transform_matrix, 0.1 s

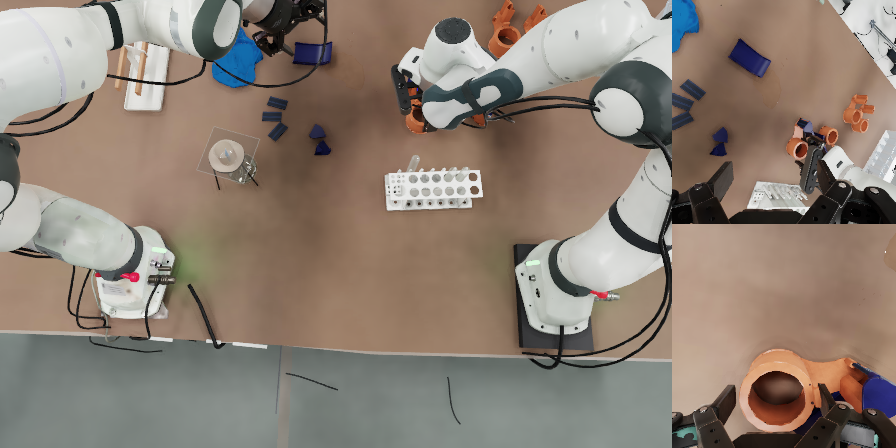R 414 -203 38, 1 -1 -100, 98 21 1, 88. L 428 91 336, 22 -45 -86, 43 -75 50, 88. Camera -185 8 1154, 25 1 -97, 3 -100 -1
right matrix: -0.215 0.977 0.013 0.414 0.977 0.215 -0.006 -0.203 -0.009 0.011 -1.000 0.038; gripper: 0.088
left matrix: 0.872 0.435 0.224 0.428 0.488 -0.748 -0.449 0.091 -0.028 0.501 -0.865 0.336; gripper: 0.088

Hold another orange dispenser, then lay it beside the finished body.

right matrix: -0.215 0.976 0.014 0.415 0.977 0.215 -0.007 -0.202 -0.010 0.012 -1.000 0.030
left matrix: 0.872 0.434 0.226 0.428 0.489 -0.748 -0.449 0.091 -0.027 0.502 -0.864 0.336
